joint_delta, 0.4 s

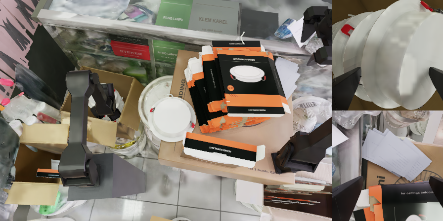R joints -15 103 95 -83 0 81, 315 -394 154, -2 0 -100, -99 11 2, 86. L joints 0 176 73 45 -21 -115, 407 372 -318, 49 36 -79, 69 40 61, 86. Camera -53 57 684, 36 -1 -93, -7 -100 -2

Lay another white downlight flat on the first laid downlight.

L496513506520489502482
